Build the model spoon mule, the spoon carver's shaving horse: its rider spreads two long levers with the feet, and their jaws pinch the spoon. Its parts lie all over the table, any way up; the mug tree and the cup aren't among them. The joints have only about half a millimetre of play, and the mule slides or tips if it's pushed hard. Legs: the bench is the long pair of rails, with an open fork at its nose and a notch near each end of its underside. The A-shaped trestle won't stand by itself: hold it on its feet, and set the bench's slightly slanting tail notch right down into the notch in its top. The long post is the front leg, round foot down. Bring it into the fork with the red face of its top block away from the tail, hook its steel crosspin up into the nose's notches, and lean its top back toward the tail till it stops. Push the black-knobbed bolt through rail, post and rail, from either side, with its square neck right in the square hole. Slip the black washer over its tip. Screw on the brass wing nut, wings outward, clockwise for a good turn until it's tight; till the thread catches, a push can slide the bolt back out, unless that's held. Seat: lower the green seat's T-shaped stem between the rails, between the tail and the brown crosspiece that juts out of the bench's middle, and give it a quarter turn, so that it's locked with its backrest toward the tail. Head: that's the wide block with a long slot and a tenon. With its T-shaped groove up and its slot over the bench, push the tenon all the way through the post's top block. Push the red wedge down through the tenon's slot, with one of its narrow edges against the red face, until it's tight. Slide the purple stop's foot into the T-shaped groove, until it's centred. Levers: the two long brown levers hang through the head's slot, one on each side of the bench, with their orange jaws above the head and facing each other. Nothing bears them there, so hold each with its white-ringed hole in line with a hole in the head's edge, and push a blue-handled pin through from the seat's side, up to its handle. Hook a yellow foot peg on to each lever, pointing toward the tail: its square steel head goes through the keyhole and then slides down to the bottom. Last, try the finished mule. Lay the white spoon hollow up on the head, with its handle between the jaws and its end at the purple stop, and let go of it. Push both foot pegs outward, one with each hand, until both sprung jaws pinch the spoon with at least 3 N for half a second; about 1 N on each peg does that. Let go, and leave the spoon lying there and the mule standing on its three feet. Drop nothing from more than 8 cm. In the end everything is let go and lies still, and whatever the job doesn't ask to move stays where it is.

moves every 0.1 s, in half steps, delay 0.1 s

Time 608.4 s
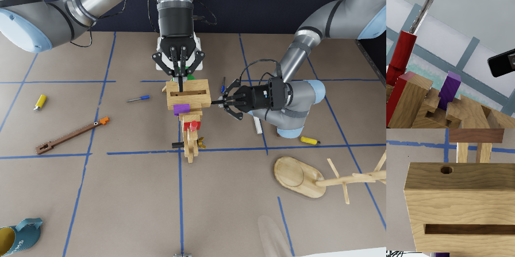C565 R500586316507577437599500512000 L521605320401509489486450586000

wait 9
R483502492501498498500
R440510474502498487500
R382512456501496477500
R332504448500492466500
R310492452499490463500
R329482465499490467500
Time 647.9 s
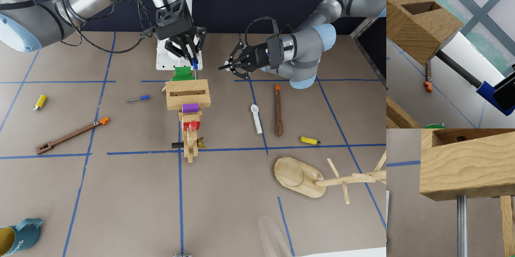C565 R510600357539591486408538493015 L531607358407537494469435569000

R501502489
R501502489
R502502491
R500500494
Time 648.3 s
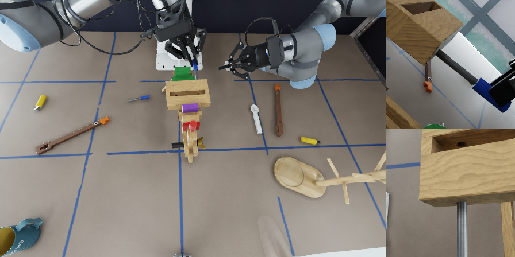C565 R510600355539591486408538493015 L531607358407537494469435569000

R500500494
R500500494
R500500494
R502502491
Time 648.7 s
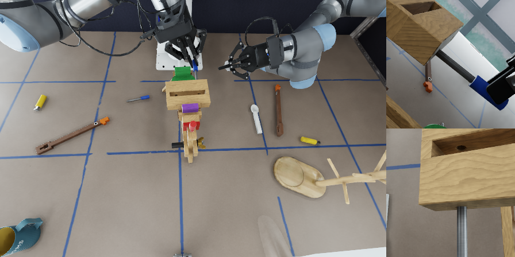C565 R510600354539591486408538493015 L531607358407537494469435569000

R502502491
R502502491
R500502492
R500500494
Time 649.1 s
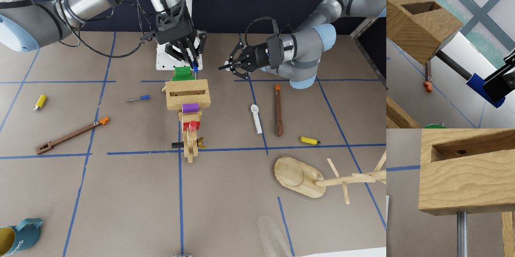C565 R510601353539591486408538493015 L531607358407537494469435569000

R500500494
R500500494
R501500496
hold
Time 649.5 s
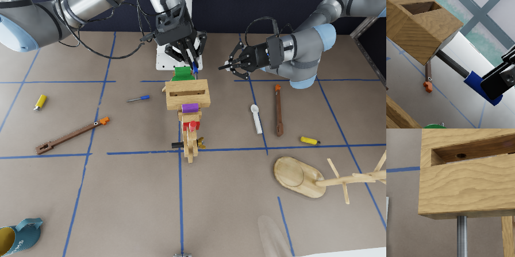C565 R510601353539591486408538493015 L531607358407537494469435569000

hold
hold
hold
R500500500499500498514
R500500500499500498512
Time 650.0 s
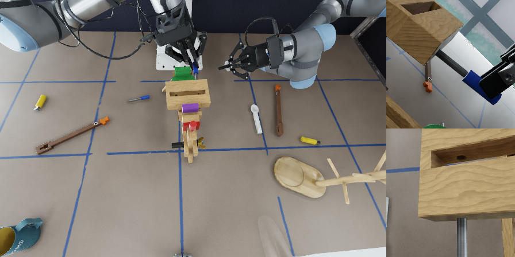C565 R510601352539591486408538493015 L531607358407537494469435569000

R500500500499500498512
R498502501499500498512
hold
hold
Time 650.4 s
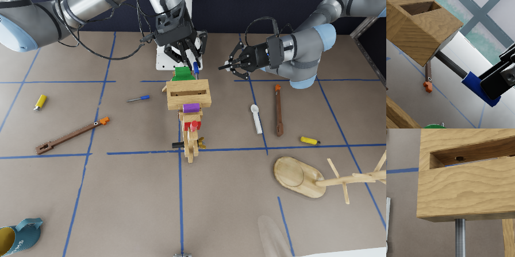C565 R510601352540591486408539493027 L531607358407537494469435569000

hold
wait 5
R499492502
R494486502
R490476503
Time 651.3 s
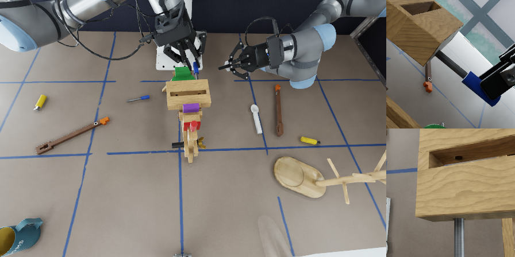C565 R510601352540591486408539493027 L531607358407537494469435569000

R487466504
R484460503
R482456503
R482456503
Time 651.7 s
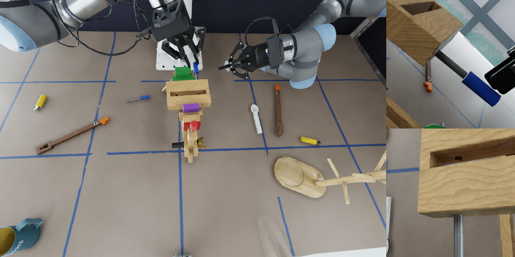C565 R509598353540591486408539493027 L531607358407537494469435569000

R482458503
R486464502
R488468502
R492476500
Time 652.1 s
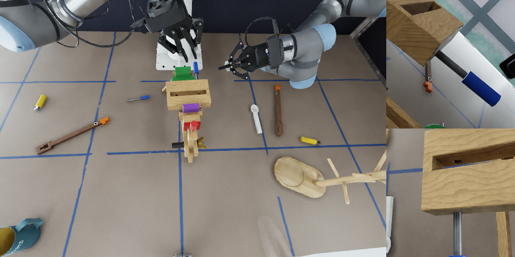C565 R507593354540591486408539493027 L531607358407537494469435569000

R494484500
R498490499
R498494499
R499494498
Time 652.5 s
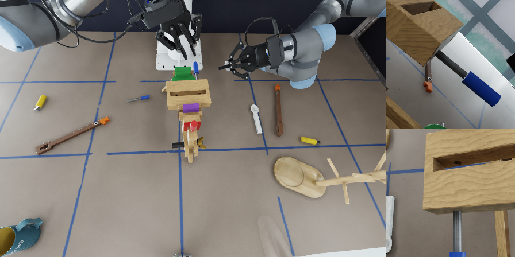C565 R506591354540591486408539493027 L531607358407537494469435569000

R499496496
R499496496
hold
hold
hold
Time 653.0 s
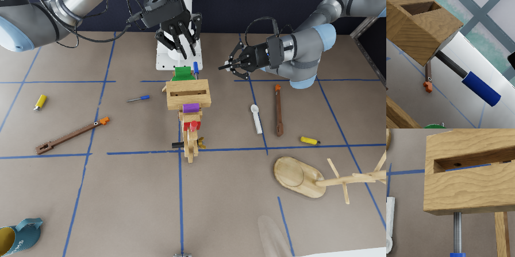C565 R506590354540591486408539493027 L531607358407537494469435569000

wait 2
R500482500
R494436500
R485376500
R470320505
R458286513
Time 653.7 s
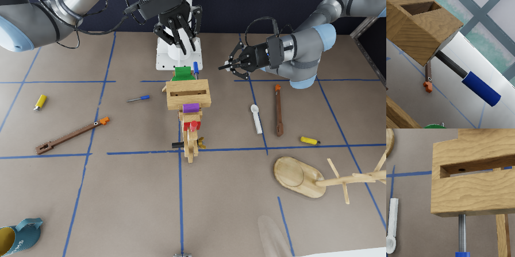C565 R505584354540591486408539493027 L531607358407537494469435569000

R450286521
R452324523
R464380519
R477428513
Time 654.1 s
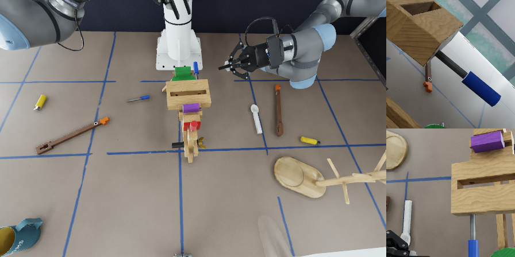C565 R500559355540591486408539493027 L531607358407537494469435569000

R488464508
R495482504
R496492501
hold
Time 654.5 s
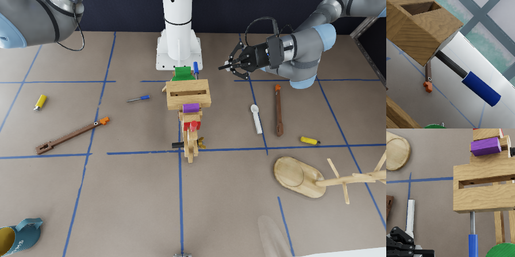C565 R498553356540591486408539493027 L531607358407537494469435569000

hold
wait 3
L496496501496502501500
L484486503486506502500
L466468506472512504500
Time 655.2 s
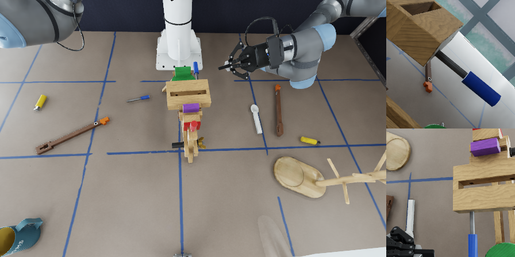C565 R498552356540591486408539493027 L531607358407537494469435569000

L445446510454518507500
L425426514438524510500
L412408520424530512500
L403394525412532514500
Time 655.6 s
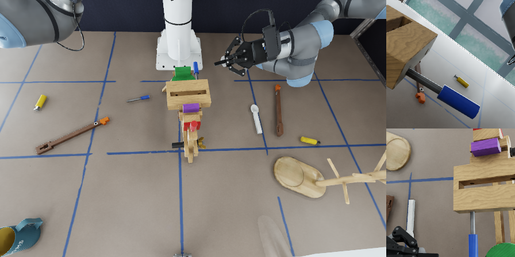C565 R498552356540591486408540493027 L525602359406534494476447581000

L400384528406532515500
L401382532405530516500
L407384532409528517500
L420392532417524514500
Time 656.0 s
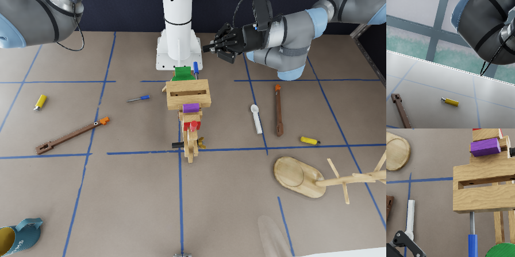C565 R498552356540591486408539493027 L514589362404527496490480597000

L433408528429518513500
L451428523447514510500
L467452516465508508500
L482470510478506504500
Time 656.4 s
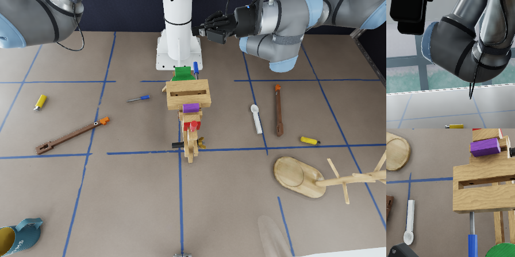C565 R498552356540591486408539493027 L505578366402520497499510599000

L489484505488502503500
L494490502
L496494501
L496496501
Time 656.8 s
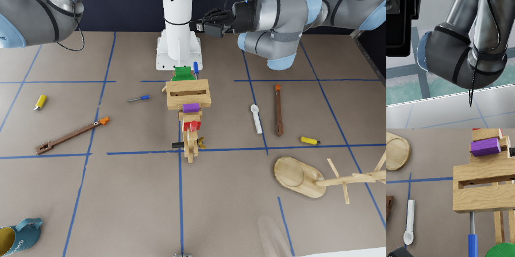C565 R498552356540591486408539493027 L504575366402519497500517599000

L498496501
hold
hold
L469530514515502494500
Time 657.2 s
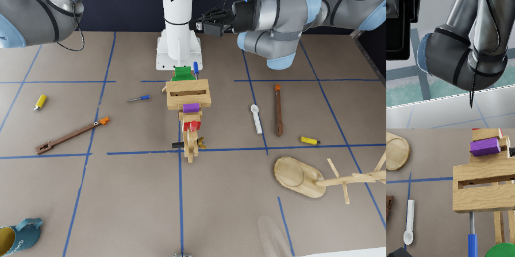C565 R498552356540591486408539493027 L504575366402518497500517599000

L398594551545504482500
L333656598572506468500
L350644591567504472500
L356638599564504470500
